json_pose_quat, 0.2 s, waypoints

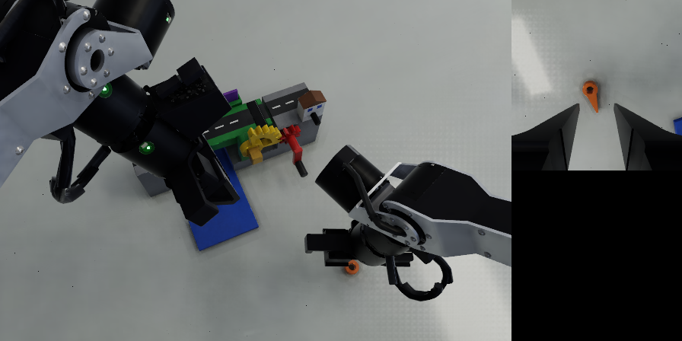R 206 -166 54, 4 4 -100, 22 97 5, 41. L 279 -3 234, -19 -49 -85, 93 19 -32, 28. Camera 109 2 636, 41 -9 -91, -22 -98 0
{"right": {"position": [0.206, -0.166, 0.054], "rotation": [0.016, 0.111, 0.993, 0.021], "gripper": 0.041}, "left": {"position": [0.279, -0.003, 0.234], "rotation": [0.073, 0.577, 0.769, -0.265], "gripper": 0.028}}

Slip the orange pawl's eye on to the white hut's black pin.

{"right": {"position": [0.199, -0.171, 0.050], "rotation": [0.004, 0.111, 0.994, 0.010], "gripper": 0.042}}
